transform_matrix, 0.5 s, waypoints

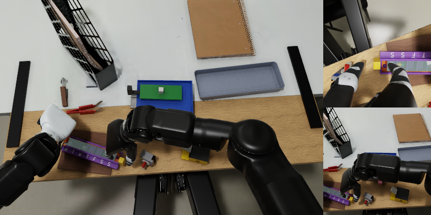R 348 167 57, -17 5 -98, 32 95 0, 41, tips 9 40 211, 14 95 203, -3 54 137, -25 64 135, -47 75 135. L 417 332 73, 6 13 -99, 95 -30 2, 43, tips 6 43 187, 16 137 185, 25 88 133, 47 95 126, 69 106 120. Camera 119 51 891, 42 0 -91, -1 -100 0
right matrix: -0.933 0.317 -0.171 0.348 0.313 0.948 0.053 0.167 0.179 -0.004 -0.984 0.057; gripper: 0.041; thumb: 0.009 0.040 0.211; index: 0.014 0.095 0.203; middle: -0.003 0.054 0.137; ring: -0.025 0.064 0.135; little: -0.047 0.075 0.135
left matrix: 0.298 0.952 0.065 0.417 0.944 -0.304 0.129 0.332 0.143 0.023 -0.990 0.073; gripper: 0.043; thumb: 0.006 0.043 0.187; index: 0.016 0.137 0.185; middle: 0.025 0.088 0.133; ring: 0.047 0.095 0.126; little: 0.069 0.106 0.120

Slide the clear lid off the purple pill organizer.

right matrix: -0.933 0.323 -0.160 0.349 0.318 0.946 0.061 0.166 0.171 0.006 -0.985 0.059; gripper: 0.038
left matrix: 0.315 0.947 0.054 0.416 0.934 -0.320 0.157 0.329 0.166 0.001 -0.986 0.059; gripper: 0.040; index: 0.016 0.139 0.185
